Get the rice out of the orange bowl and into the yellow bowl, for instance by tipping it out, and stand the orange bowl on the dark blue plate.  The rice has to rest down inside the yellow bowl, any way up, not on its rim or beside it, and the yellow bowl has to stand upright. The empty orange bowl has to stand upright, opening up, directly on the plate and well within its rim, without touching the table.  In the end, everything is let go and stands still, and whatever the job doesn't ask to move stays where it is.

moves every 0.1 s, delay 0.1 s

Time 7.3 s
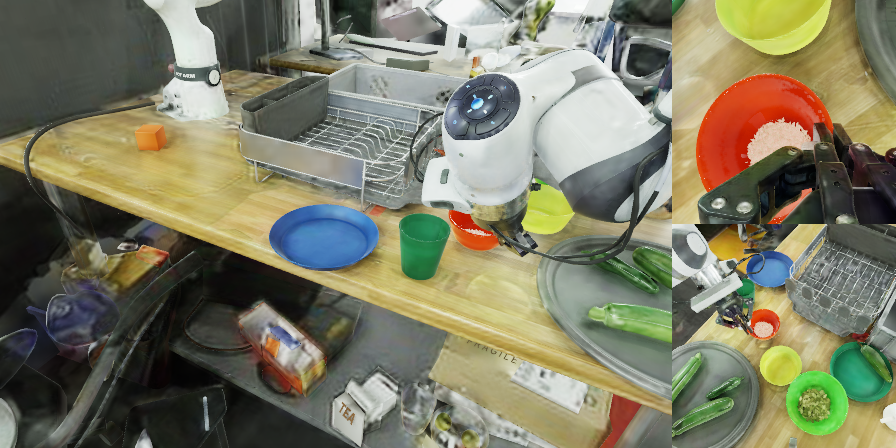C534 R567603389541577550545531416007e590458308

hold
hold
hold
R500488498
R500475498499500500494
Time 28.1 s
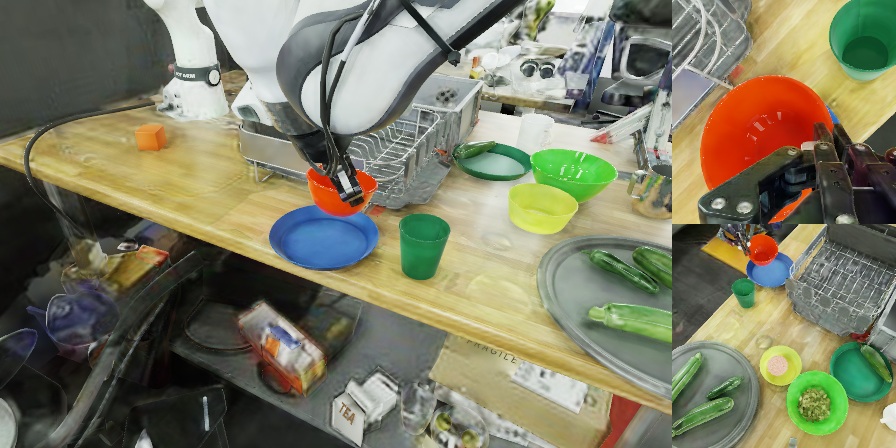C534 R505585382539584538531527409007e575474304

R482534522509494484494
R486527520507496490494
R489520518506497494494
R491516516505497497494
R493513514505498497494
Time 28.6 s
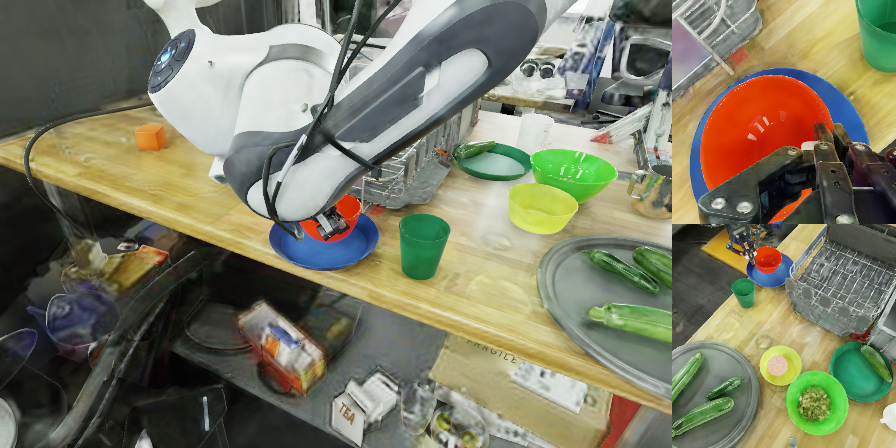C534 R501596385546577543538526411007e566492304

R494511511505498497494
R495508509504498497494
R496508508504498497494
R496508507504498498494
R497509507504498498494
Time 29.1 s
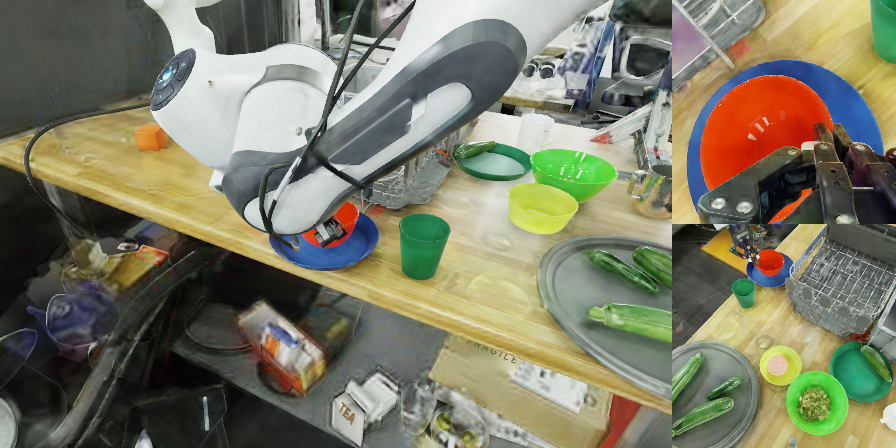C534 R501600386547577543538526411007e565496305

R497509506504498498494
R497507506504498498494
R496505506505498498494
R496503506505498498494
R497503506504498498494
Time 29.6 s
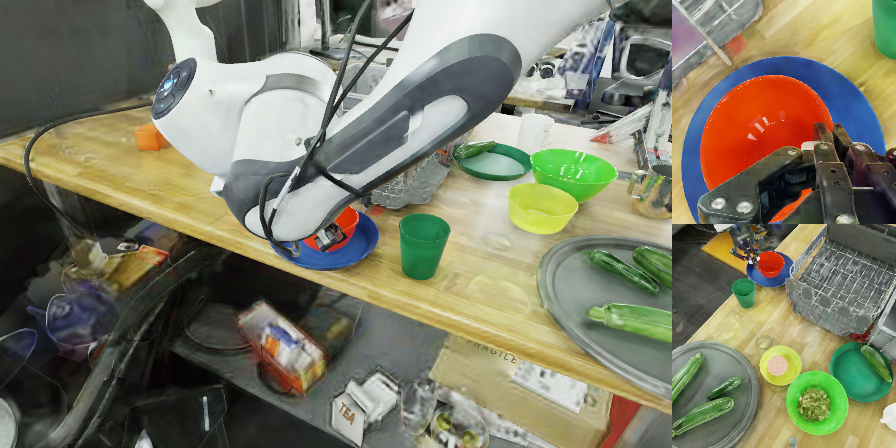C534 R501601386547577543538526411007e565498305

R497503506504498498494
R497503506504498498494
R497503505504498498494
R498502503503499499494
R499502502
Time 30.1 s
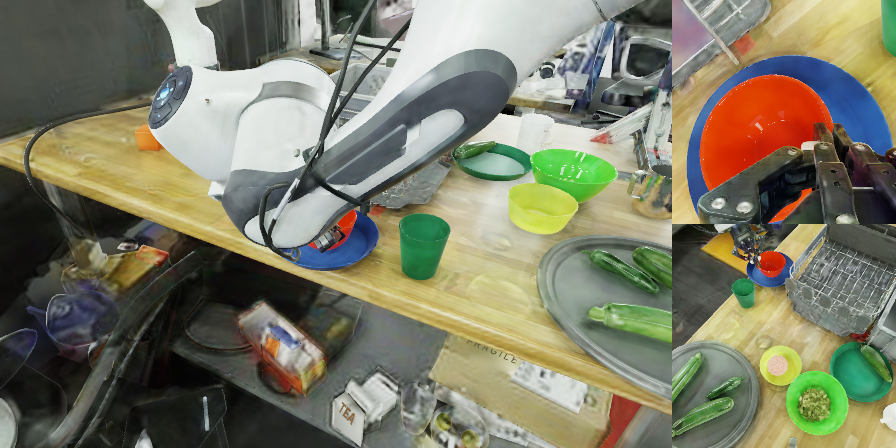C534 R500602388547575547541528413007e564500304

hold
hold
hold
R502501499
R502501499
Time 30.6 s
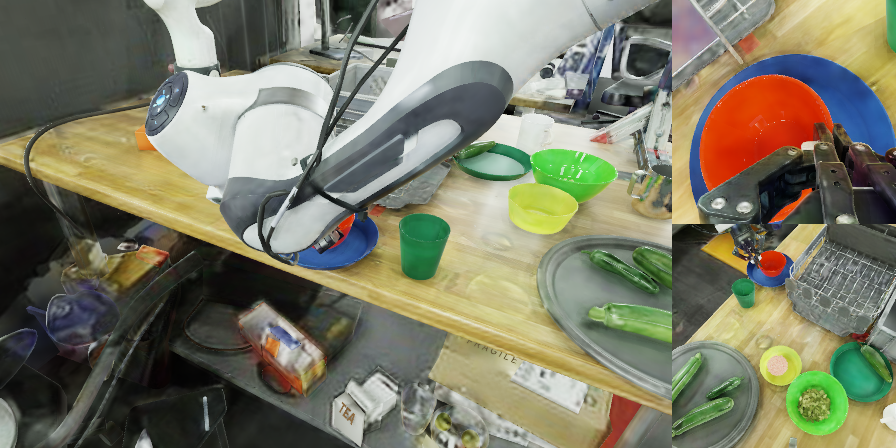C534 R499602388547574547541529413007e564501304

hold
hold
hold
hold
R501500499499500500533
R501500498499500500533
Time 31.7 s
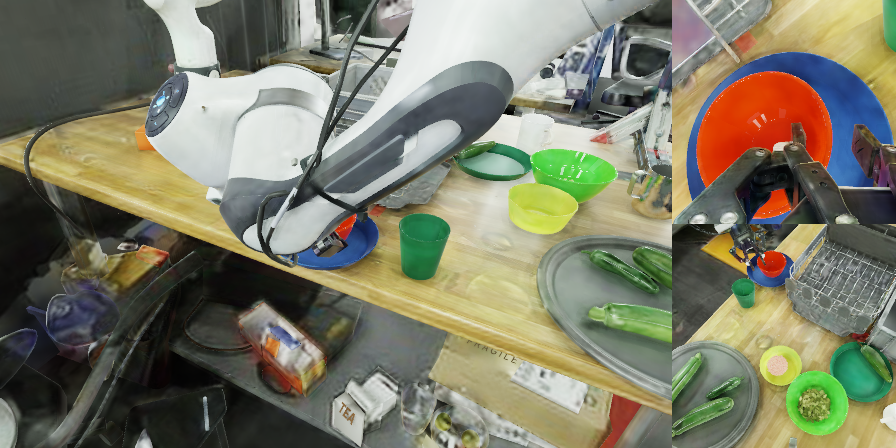C534 R498601386547575547540529413040e564500303

R475433473500500499540
R482431478499500499540
R488435483498500499537
R495455489497500499529
R500474492496500499520
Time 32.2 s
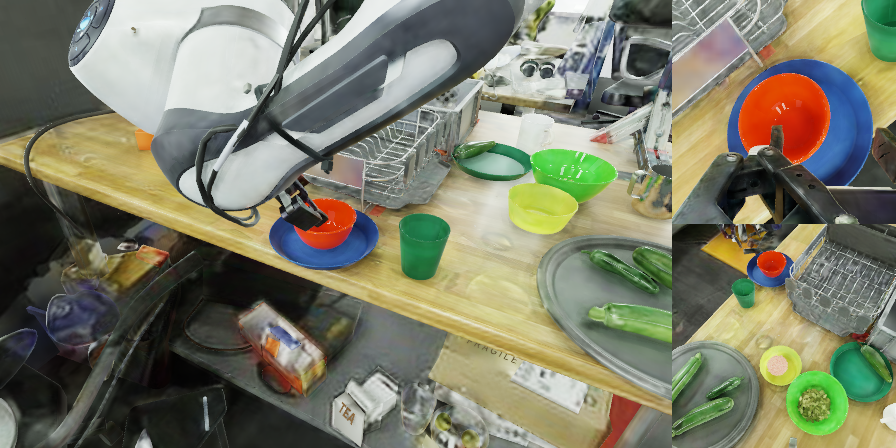C534 R491580381547573550540532414077e563493299

R502489492496500499512
R502496492496500499500
R502497492496500499500
R502496492496500499500
R501495494497500499500
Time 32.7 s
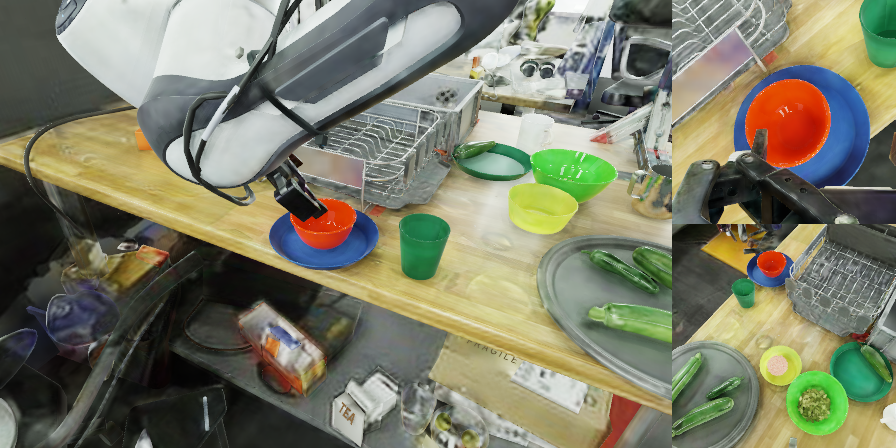C534 R491578380547574548540531414089e563491298

R501494496
R500494498
R500496499
R500498499
hold
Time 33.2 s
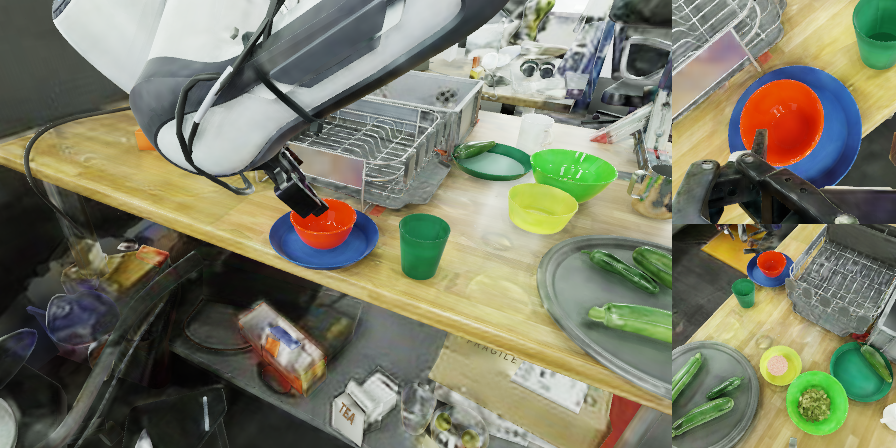C534 R491577379547575547540529413089e563490298

hold
hold
hold
hold
hold
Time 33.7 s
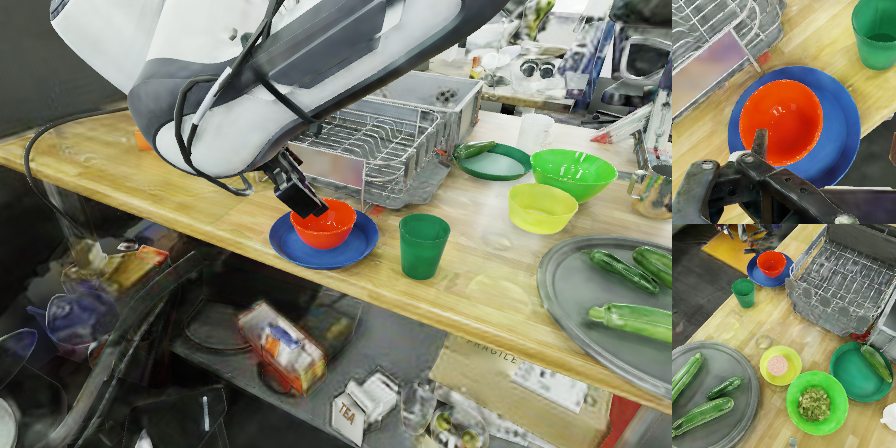C534 R491577379548574547541529413089e563490298

hold
hold
hold
hold
hold
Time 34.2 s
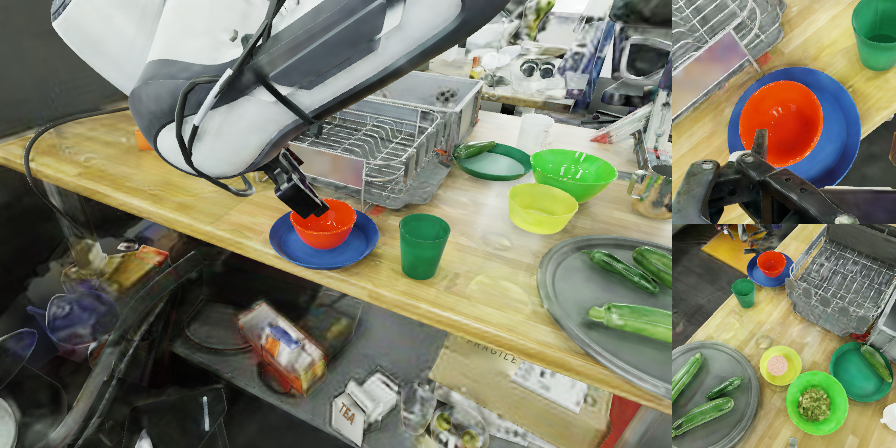C534 R491577379548574547541529413089e563490298

hold
hold
hold
hold
hold
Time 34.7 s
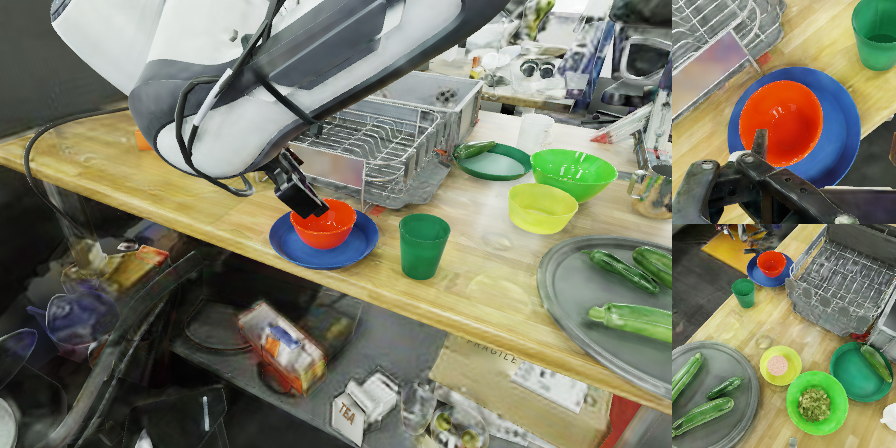C534 R491577379548574547541529413089e563490298

hold
hold
hold
hold
hold
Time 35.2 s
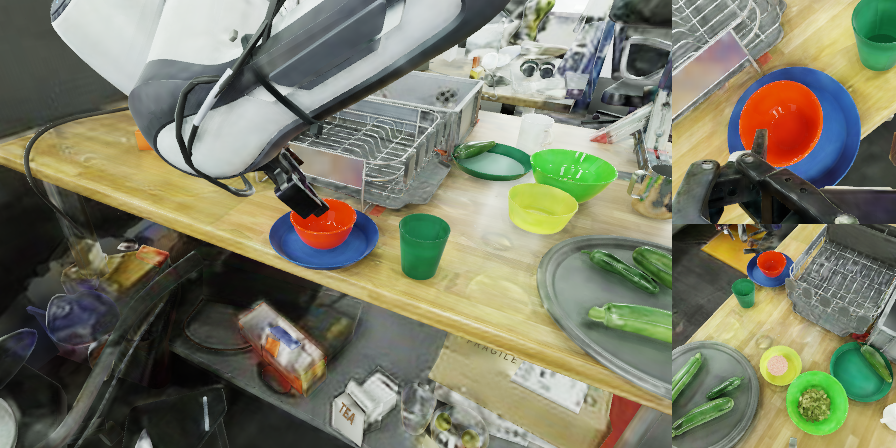C534 R491577379548574547541529413089e563490298

done
